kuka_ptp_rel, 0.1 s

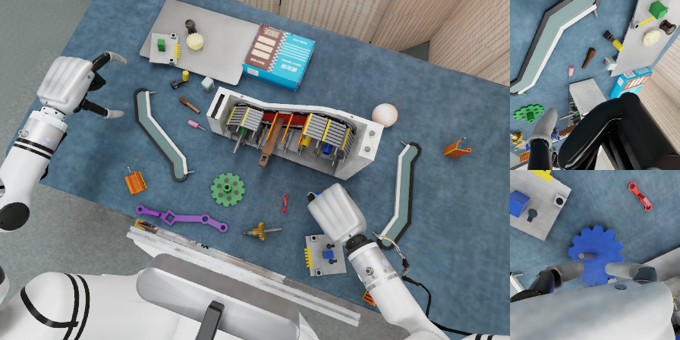R joints 35 -82 -14 -112 -80 67 -76, 269 -136 83, 24 -4 -97, 52 85 10, 24, tips 3 98 121, -8 121 145, -14 81 85, -30 80 74, -46 82 67. L joints -8 -69 -3 -99 79 84 8, 346 371 188, 45 -56 -69, 88 16 45, 95, tips 12 70 143, 24 157 146, 22 86 74, 40 82 70, 57 84 62. Camera 138 -5 751, 24 8 -97, 33 -94 1

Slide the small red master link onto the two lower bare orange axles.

R: PTP_REL {A1 0.27, A2 0.00, A3 -0.07, A4 0.19, A5 -0.26, A6 -0.15, A7 -0.09}
R: GRIP(21.4)
